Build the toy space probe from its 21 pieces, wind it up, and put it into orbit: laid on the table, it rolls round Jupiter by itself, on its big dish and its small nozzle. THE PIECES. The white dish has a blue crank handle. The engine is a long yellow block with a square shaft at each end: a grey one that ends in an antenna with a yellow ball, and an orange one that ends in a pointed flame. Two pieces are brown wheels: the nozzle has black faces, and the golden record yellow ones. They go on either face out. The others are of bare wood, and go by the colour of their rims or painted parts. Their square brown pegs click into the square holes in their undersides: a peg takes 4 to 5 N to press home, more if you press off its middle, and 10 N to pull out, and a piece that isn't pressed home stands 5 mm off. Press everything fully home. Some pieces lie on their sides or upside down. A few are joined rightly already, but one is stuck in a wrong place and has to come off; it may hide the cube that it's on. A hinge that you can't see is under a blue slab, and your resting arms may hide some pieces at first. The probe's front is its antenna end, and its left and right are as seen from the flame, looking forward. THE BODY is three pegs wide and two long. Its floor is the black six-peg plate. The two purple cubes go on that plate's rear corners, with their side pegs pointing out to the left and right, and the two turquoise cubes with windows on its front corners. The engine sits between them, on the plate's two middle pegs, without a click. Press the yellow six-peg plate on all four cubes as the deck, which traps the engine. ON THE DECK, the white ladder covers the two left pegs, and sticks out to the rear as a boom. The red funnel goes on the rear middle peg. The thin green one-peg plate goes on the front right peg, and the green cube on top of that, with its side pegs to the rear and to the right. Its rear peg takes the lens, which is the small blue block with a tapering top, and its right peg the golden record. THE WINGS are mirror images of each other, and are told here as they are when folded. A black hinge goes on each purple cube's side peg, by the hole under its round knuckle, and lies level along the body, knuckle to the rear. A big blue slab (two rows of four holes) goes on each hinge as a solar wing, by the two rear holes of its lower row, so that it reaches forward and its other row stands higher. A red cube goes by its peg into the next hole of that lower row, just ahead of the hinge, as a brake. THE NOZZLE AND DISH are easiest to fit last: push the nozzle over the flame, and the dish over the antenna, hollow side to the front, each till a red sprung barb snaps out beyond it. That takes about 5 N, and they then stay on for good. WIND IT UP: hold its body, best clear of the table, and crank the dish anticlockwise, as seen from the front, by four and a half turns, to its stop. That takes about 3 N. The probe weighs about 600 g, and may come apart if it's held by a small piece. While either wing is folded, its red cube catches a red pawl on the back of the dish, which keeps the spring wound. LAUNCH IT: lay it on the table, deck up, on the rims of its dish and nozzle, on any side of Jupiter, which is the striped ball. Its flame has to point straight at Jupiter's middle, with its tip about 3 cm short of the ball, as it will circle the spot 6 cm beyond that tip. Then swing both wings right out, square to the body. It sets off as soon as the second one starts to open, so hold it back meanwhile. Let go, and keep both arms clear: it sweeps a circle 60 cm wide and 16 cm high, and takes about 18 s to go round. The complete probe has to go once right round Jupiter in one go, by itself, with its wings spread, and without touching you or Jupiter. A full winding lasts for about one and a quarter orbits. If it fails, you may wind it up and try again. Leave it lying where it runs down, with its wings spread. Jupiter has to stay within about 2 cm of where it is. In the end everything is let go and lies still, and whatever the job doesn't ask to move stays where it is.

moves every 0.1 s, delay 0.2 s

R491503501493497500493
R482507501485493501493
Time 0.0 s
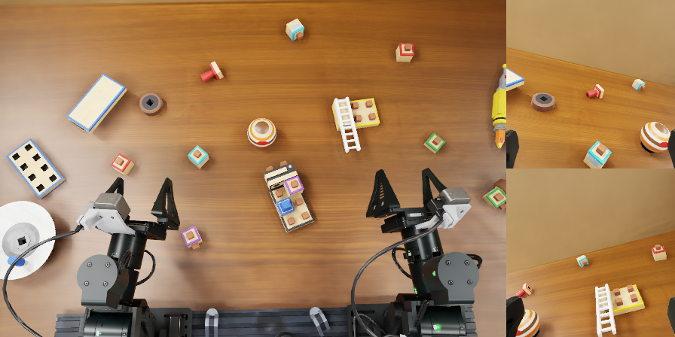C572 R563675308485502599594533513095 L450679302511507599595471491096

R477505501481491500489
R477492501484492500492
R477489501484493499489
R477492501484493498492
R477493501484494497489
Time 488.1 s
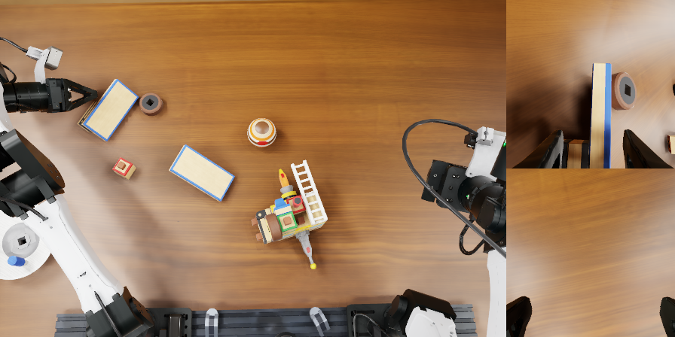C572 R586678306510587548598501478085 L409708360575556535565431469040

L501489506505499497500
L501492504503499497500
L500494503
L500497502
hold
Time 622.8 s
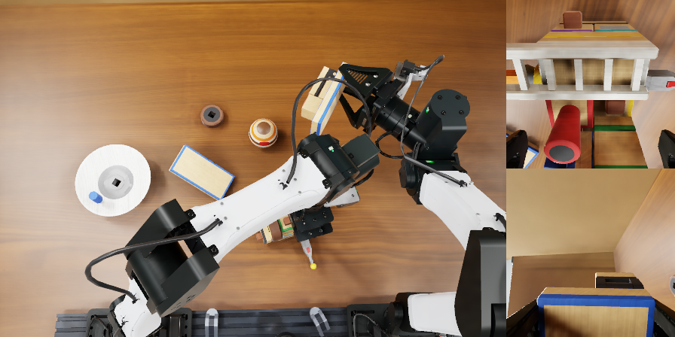C572 R536668349425509566506600493064 L519701294491600498531501405084

L499516499
L499513499
L498513498
L499512498
L499512498
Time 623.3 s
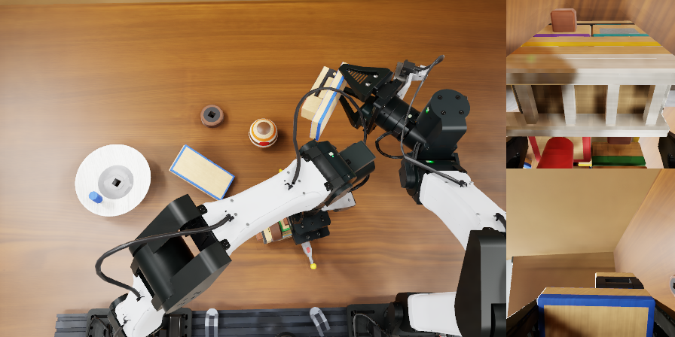C572 R536668349425509566506600493064 L518707294489599497531501405084

L498511498
L497510499
L499504500499500499500
L500498500501500499500
L501497500
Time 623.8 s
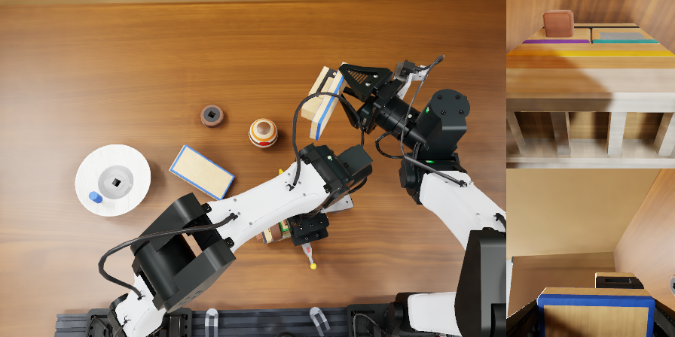C572 R536668349425509566506600493064 L518710294489599497531501405084

L500496501
L499496501
L499496501
L500496501
L500496501
L500496501
L500496501
L500496501
L501496501
L501496501
L501497501
hold
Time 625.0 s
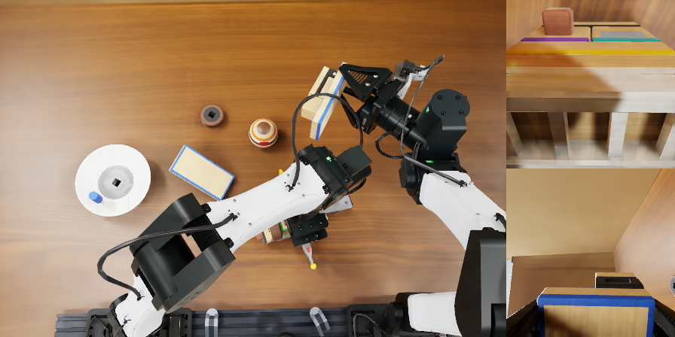C572 R536668349425509566506600493064 L518710294490599498531501405084

hold
L500499500500500499468
L500499500500500499468
L500500500500501500485
L500500499499501500490
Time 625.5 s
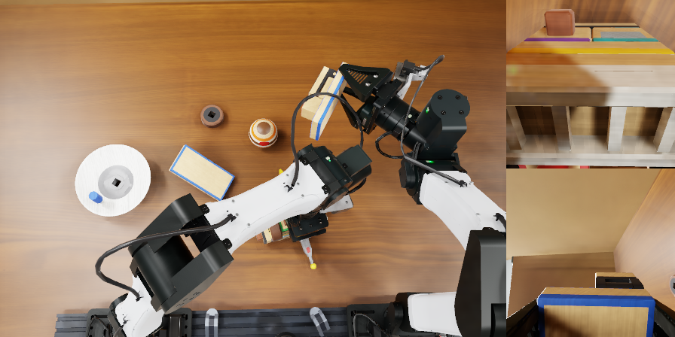C572 R536668349425509566506600493064 L518710294490600499531502405063

L500500499499501500490
L500500499499501500490
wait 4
L502487501501501499490
L503474502
L498463498503500497490
L497454497507499494490
R495505496499496495490 L491450493510497490490
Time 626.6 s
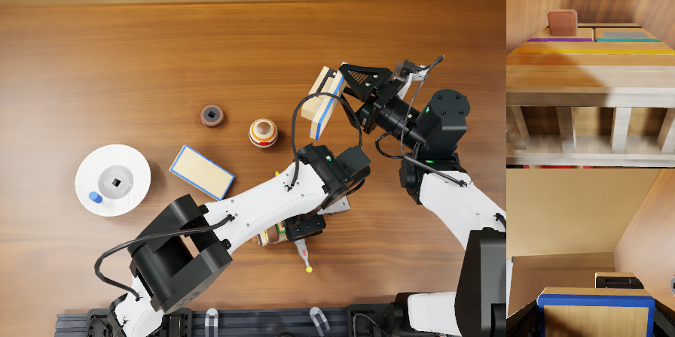C572 R536668349425509566506600493064 L516707292487599496531500405063

R490509493498492491490 L486452489510495489490
R489505493501491489490 L484464489509494492490
R486494491506488489490 L479473487507493493490
R485492488508485488490 L475477484507492494490
R485492487508485489490 L476478485507492494490
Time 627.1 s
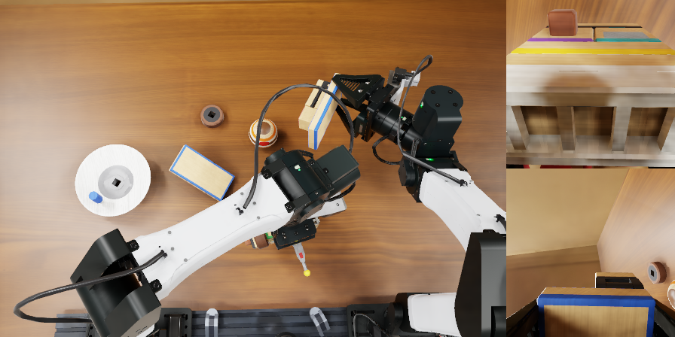C572 R534676347423522560515597483064 L510689287500600506534506406063

R484491484509483490490 L476478485508492491490
R483491480509482491490 L473482483507491491490
R484489481509482492490 L473486484507491492490
R483487475509479493490 L474489485507491491490
R482486470510477494490 L473492484506491491490
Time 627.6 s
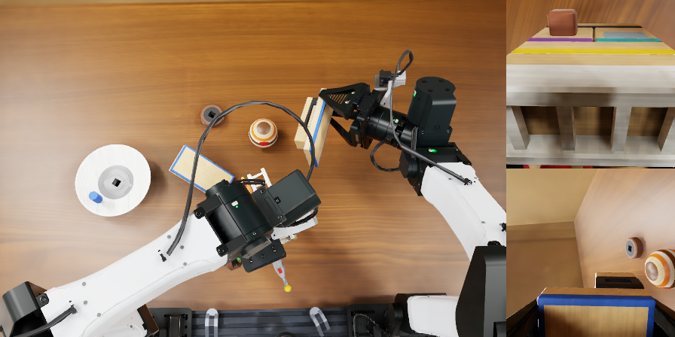C572 R529679339418534545531594484064 L498681278510598514541509409063

R481483463511474495490 L482496491505493494490
R481480460512472497490 L494497498503494497490
R485479473514479500490 L500501503501496500490
R486477474515479503490 L501503504501497501490
R487478466510478504490 L501503504501497501490
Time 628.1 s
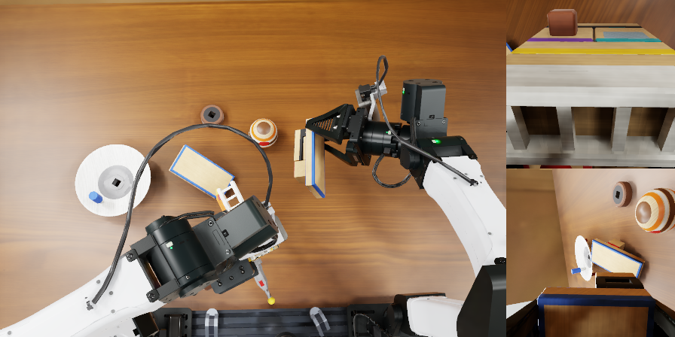C572 R524678325412542522542591494064 L491679273518596520547509412063

R488480470509481505490 L501502504501497501490
R487476471513481507490 L502502504
R487475466511480509490 L502501503
R488476468509481509490 L501500501
R489473469511482512490 L501500500
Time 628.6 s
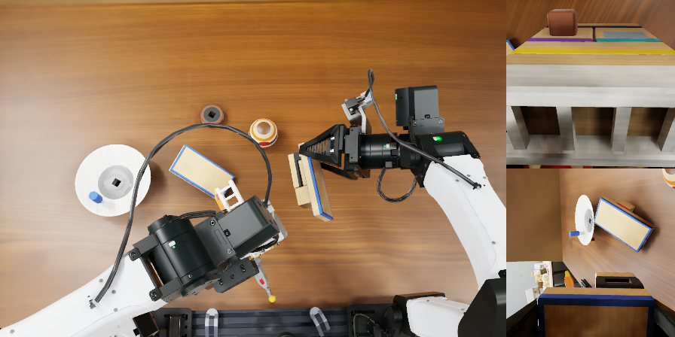C572 R520676311409542503542591503064 L491679274516597520549510414063

R490472470511483513490
R490473471510484513490
R491476482510489512490
R491480486510491512490
R491483485506492511490
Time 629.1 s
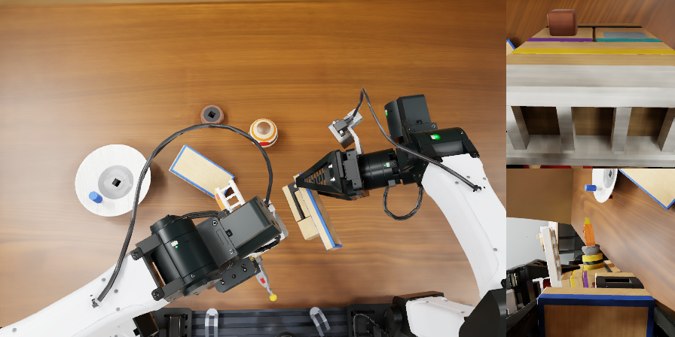C572 R518671299408536487534593515064 L491679274516596521550510414063

R491485484503493510490
R491487486502494509490
R493489488501496508490
R494494491499497507490
R495498493497498506490
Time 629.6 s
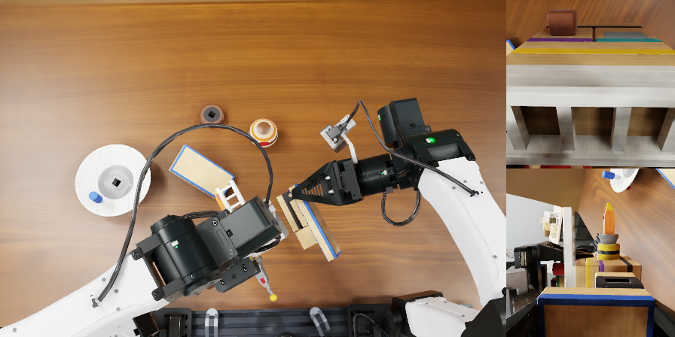C572 R515668294407533482528593525064 L491679274516596521549510414063

R494503494497498505490
R494505494496499504490
R495504493494499503490
R497502493493500503490
R498500494494500503490
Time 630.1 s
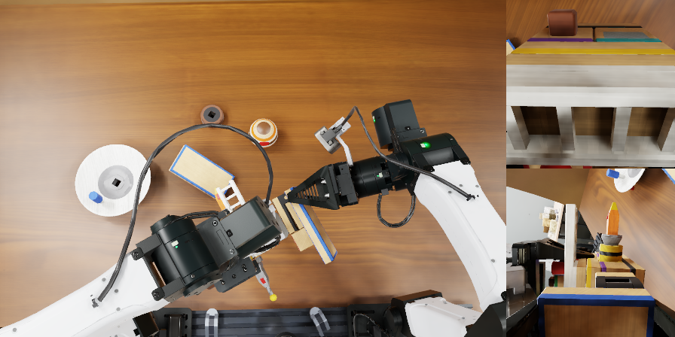C572 R514669294407532481526592528064 L491680274516596521549510414063

R498500494495500503490
R498499494495499504490
R498500494495499504490
R499499495496499504490
R499499496496500503490
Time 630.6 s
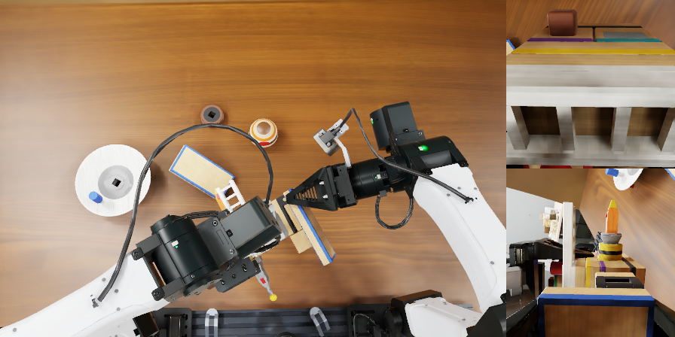C572 R513670293407531481526593526064 L491680274516596521549510414063

R499498498498500502490
hold
hold
hold
hold
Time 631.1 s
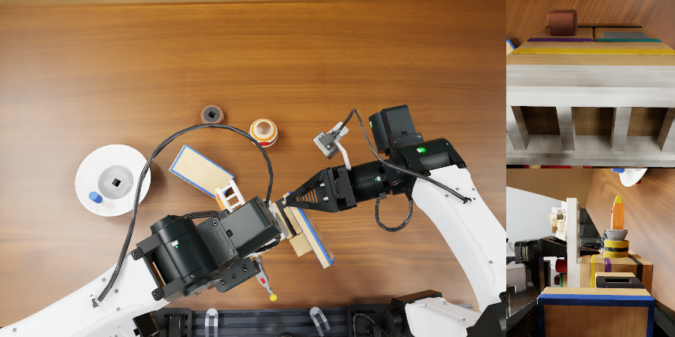C572 R513669292406528479523594523064 L491680274516596521549510414063

hold
R499503500
R498505500500499499490
R497507499
R496508499
R496510499
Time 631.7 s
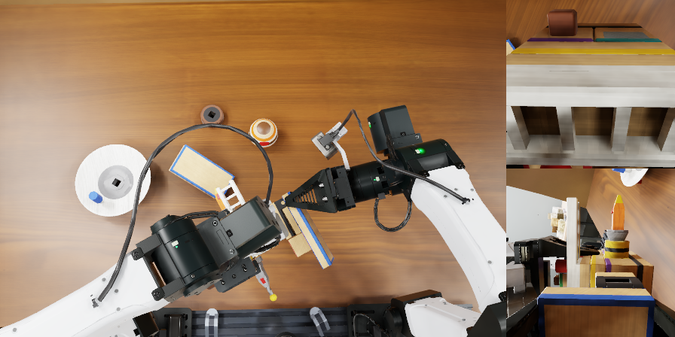C572 R512670292406528479523594524064 L491680274516596521549510414063

R497509498498501497490
R498506499498501497490
R499504499
R500505501
R501505501
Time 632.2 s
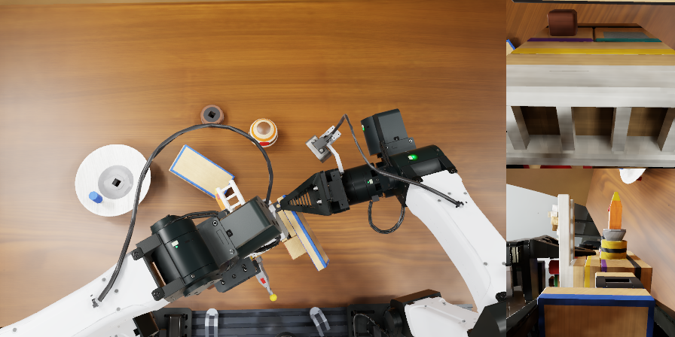C572 R511672291406528478523595523064 L491680274516596521549510414063

R501504501
R501504501
R501504501
R501503501
R501502501
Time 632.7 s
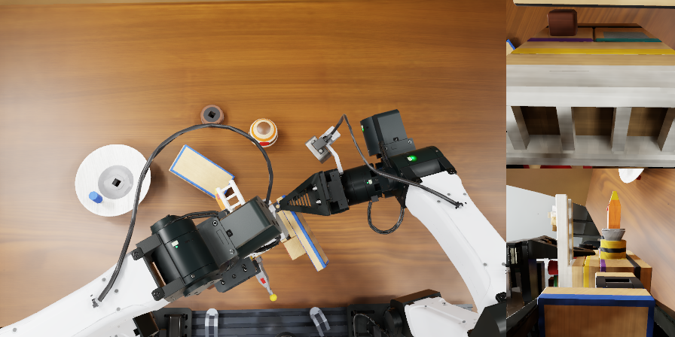C572 R511672291407529478524595522064 L491680274516596521549510414063

hold
hold
hold
hold
hold
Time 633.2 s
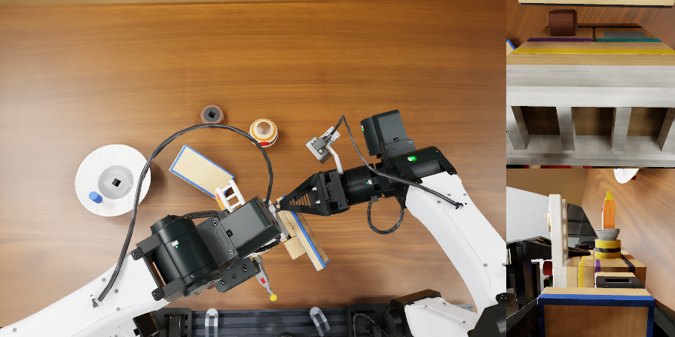C572 R511673291407530479525594523064 L491679274516596521549510414063

R500500500
R500500501
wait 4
L502499501500500499490
L503498502501500498490
L504498503
L504498503501500498490
R499500502501500501490 L505498503501500497490
R499500503502500501490 L505498504502500497490
R499501503502500500490 L504498503
R499501503502500500490 L502499501
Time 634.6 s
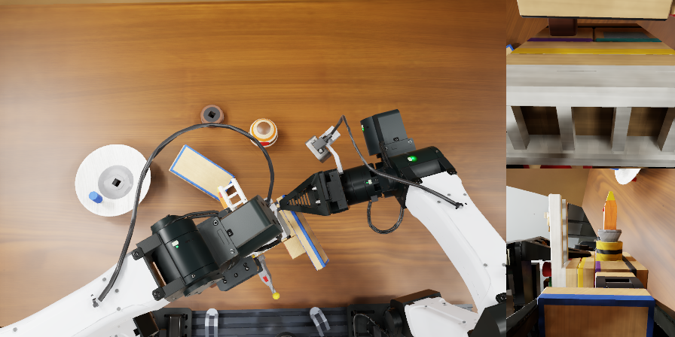C572 R511673292407530479524594524064 L493679275519596523550511414063

R500502501 L502499500
R500502500499500499490 L502499500
R500502500 L502499499
R500502500 L502499499
R500502500 L502499499
R500502500
R500502500
R500502500
R500502500
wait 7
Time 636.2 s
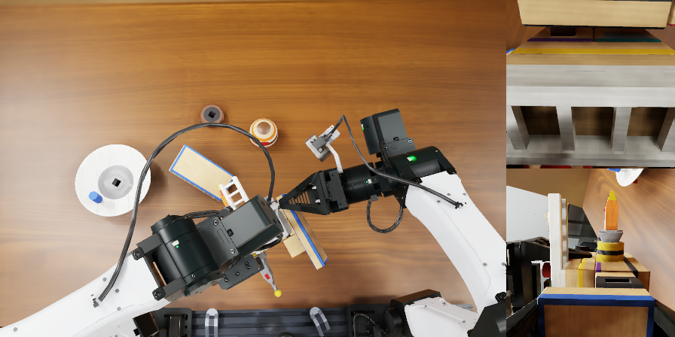C572 R511673292407529479524594525064 L493679276518596523550511414063

R498501497500499498490 L505495502501501497490
R495501494499499497490 L509490504502501495490
R494502492499498497490 L513487505503502493490
R493503490498498498490 L515483507505502491490
R493503489498498498490 L518481508506502490490
R493504487496497499490 L520478509506503489490
R494504487495497500490 L520478508505503489490
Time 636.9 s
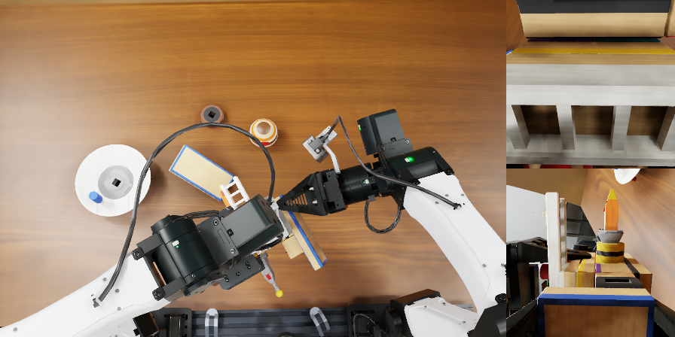C572 R510673292407532479526593526064 L493679276519595524550511414063

R495504487495497500490 L520479507505503489490
R495504487495497500490 L520479507505503489490
R495504487496497500490 L520479507505503489490
R496503489497498500490 L515483506504503491490
R497502491497498500490 L512486504503502493490
R497502492498499500490 L509489503502502495490
R497502492 L509489503502502495490
R498502493 L508491502502502496490
R499502494499500500490 L506493501501502497490
R499501495 L504495501500501498490
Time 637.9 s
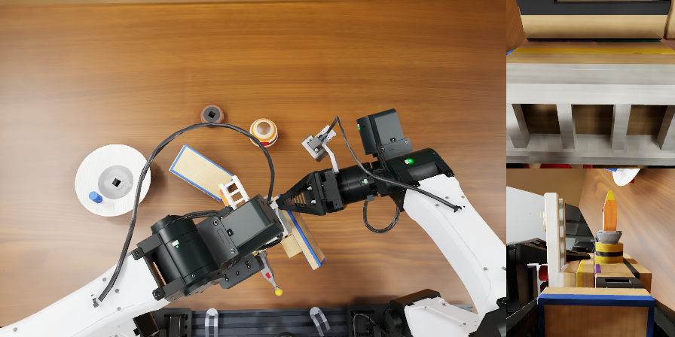C572 R509673292407532479526593525064 L493679276519595524551512414063

R500501496 L502497500
R500501497500500499490 L500499499499501500490
R500500498
R500500498
R500500498
R500500498
R500500498
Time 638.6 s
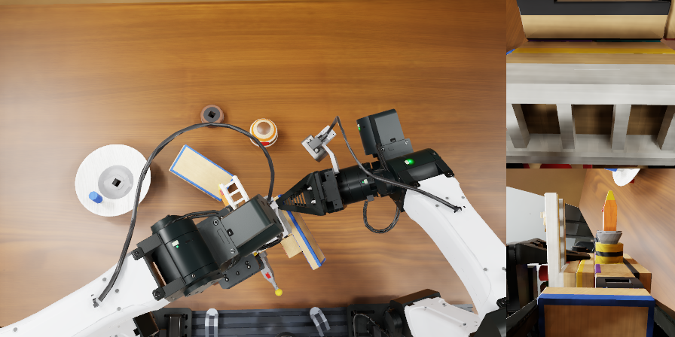C572 R509673292407532479526593525064 L493679276519595524550511414063

hold
hold
hold
hold
hold
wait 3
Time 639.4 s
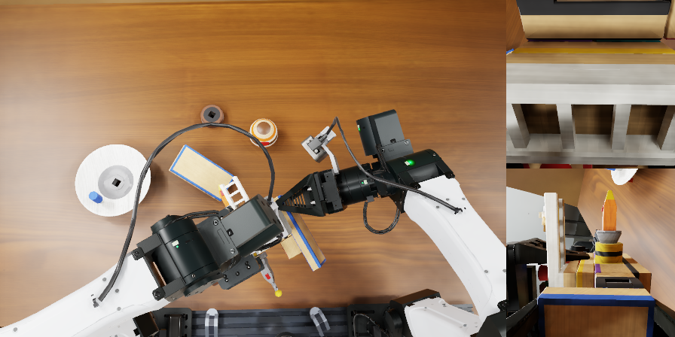C572 R509673292408533480528593525064 L493679276519595523550511414063

R500500499500500501523
R500500499500500501523
R500500500500500501514
L498501502501497501490
L497501503501497501490
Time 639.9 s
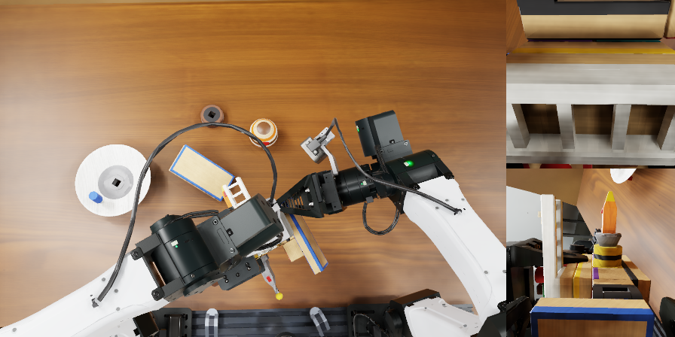C572 R509673291408533479528593525085 L494678275521595521547509412063

L497501503501497501490
R511492505500501503500 L482502500501492501490
R520485510501502504500 L468503497501488502490
R517483514505501506500 L468504497501488502490
R516490519512497501500 L462508507501482503490
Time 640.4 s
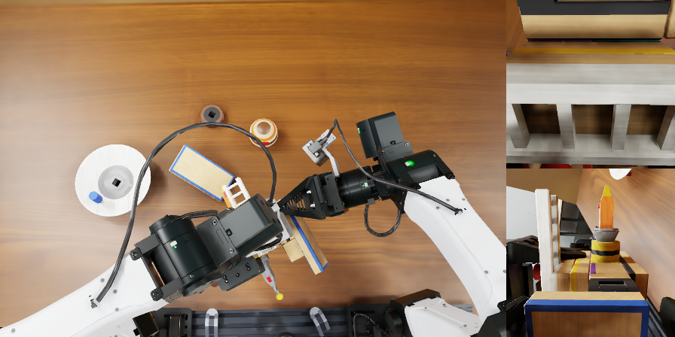C572 R512673289408533478529594517085 L492677274521595522550509414063

R519500515511493494500 L459512516500477504490
R514502516513494495500 L465514513499481505490
R504511515518489492500 L464514513498481505490
R495517511516485488500 L462513515498479504490
R492523510513483483500 L456513518497475504490
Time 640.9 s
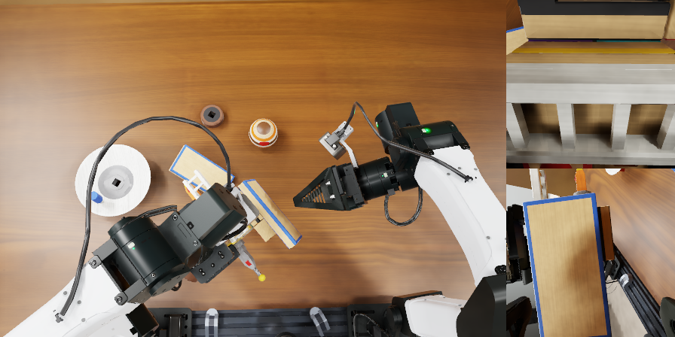C572 R518673293410537476532592525085 L481676280516594528568510427063

R491528508511483480500 L454513517497474504490
R492529510511484478500 L454513516496474504490
R492529513512485478500 L454513514496474503490
R496521513510490484500 L467513507496482503490
R495521514510491485500 L468512506496483503490
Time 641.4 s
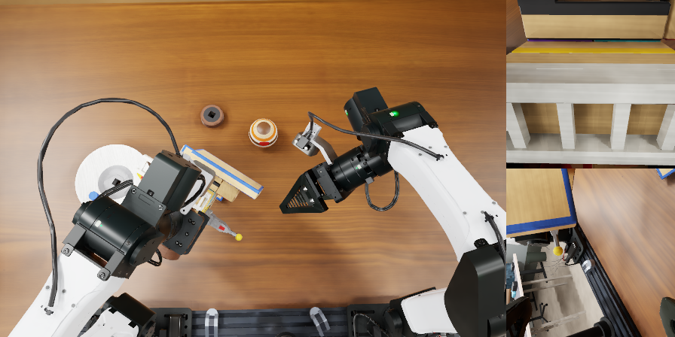C572 R513682294429560464543578545085 L464676289505595532589510456063

R493522516512491484500 L464512507496481502490
R492517515510493487500 L469511506496484502490
R492518517510493486500 L468510505497484502490
R489519521512493485500 L465508506497482501490
R489516519511494487500 L469507504498485501490
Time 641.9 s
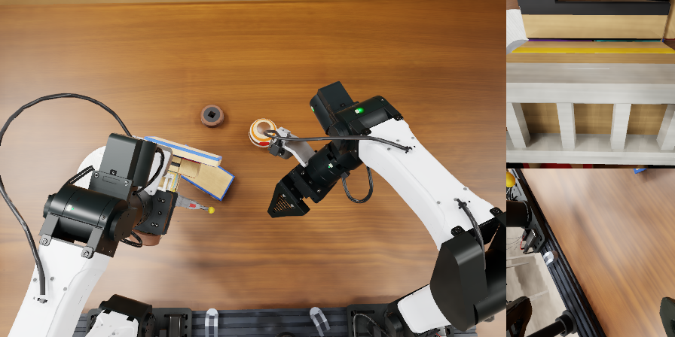C572 R510689296444575464548564560085 L452678293497595531597510478063

R488516519512495486500 L468506503498485501490
R485516522514495486500 L464504504499483501490
R486514521512495488500 L468504503498485501490
R485515521513496487500 L466503501499485501490
R482515524516496487500 L462500501500484501490
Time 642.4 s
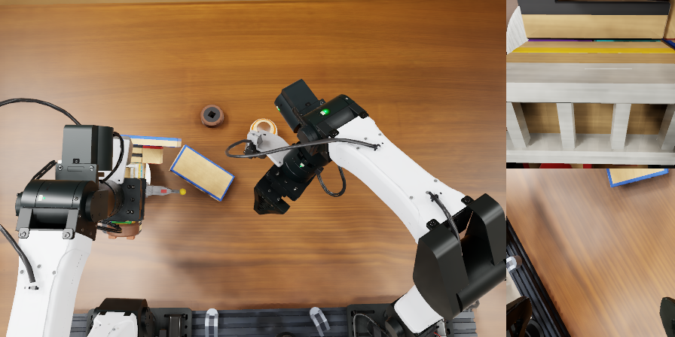C572 R504696301460587472549547574085 L438679295490596527599510504063

R482512522515497489500 L465499501500485501490
R479512522516497488500 L465500498500486501490
R476513525518497488500 L463500496500485500490
R479511522516498490500 L469500496500488500490
R480510520515499491500 L484500499500494500490
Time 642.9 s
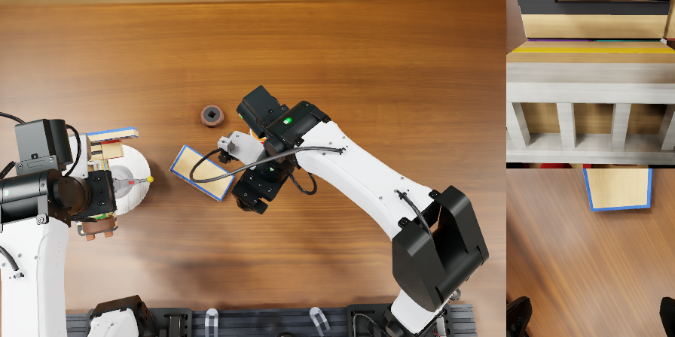C572 R495700306472595487547526585085 L423679295483596524596510527063

R480508521515500492500 L495500500
R477507520515500493500 L497500500
R481507517513500493500 L497499500
R487509516510501495500 L498500500
R492510515507502496500 L498500500
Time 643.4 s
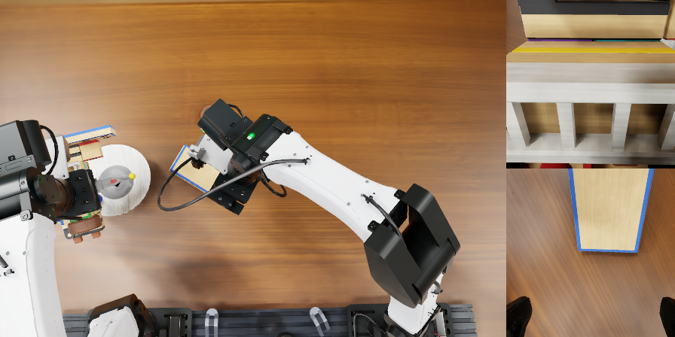C572 R486704308479598501544508590085 L420679294482596523594510532063

R495511513505502497500
R495512511503501497500
R495512509503501498500
R495514507502501498500
R496514506502501497500
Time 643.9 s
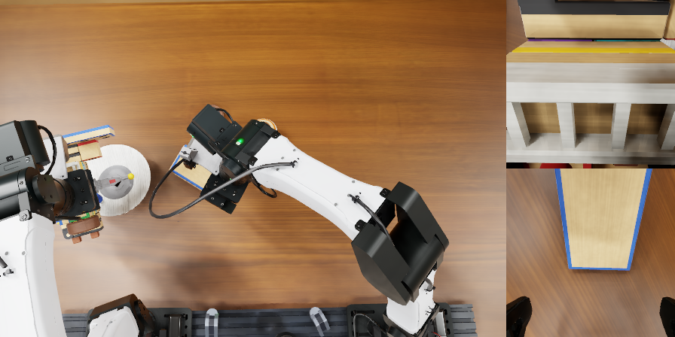C572 R484706311480598506544503590085 L419679294482596523594510532063

R499514503501501496500
R500513503501501496500
R501510503501501497500
R501510503500501497500
R502510503500501496500
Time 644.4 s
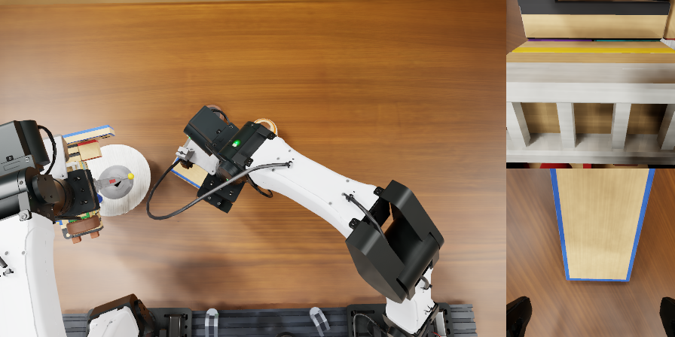C572 R483707312479597508544502590085 L419679294482596523594510532063

R502510502500501496500
R502508502500501497500
R500503502
hold
R499499501
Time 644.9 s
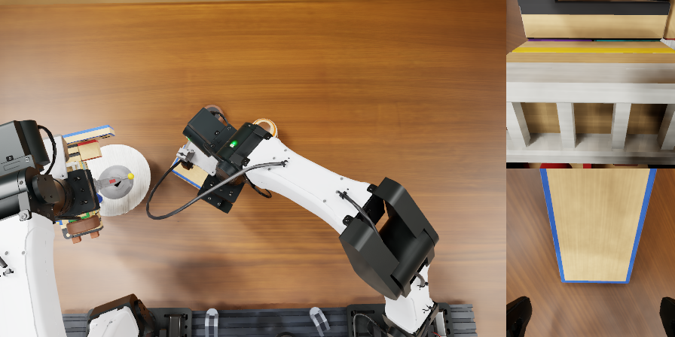C572 R483710312482598508545501589085 L419679294482596523594510532063

R499498501
R498497501
R498497501
R498497501
R498498501
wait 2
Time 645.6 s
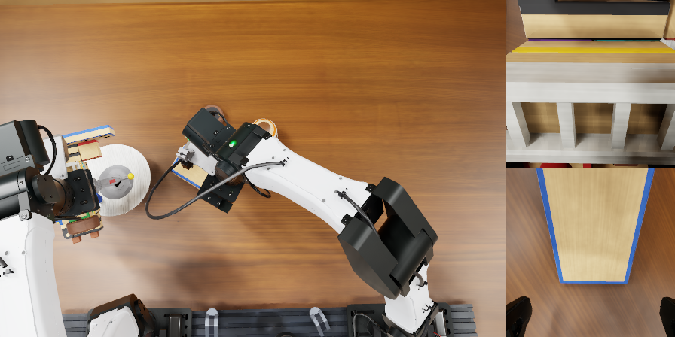C572 R483710313482598508545500589085 L419679294482596523594510532063

hold
R497508499499499501500
R494517499498499502500
R493523498497499502500
R495525495496499501500
R498520492496499501500
R499518491496499501500
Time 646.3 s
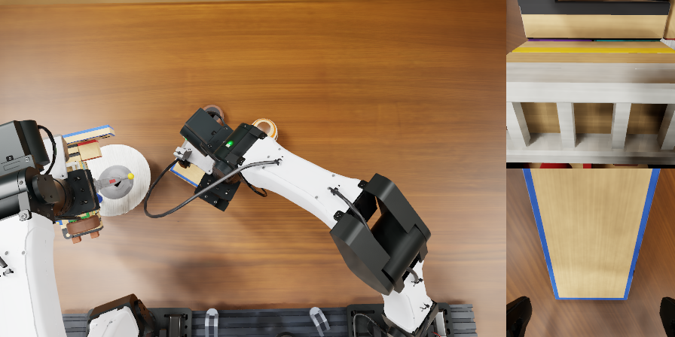C572 R481714314481598509545500589085 L419679294482596523594510532063

R501518491496499501500
R502520491496499500500
R504521491495499499500
R504520491496499499500
R504517491496499499500
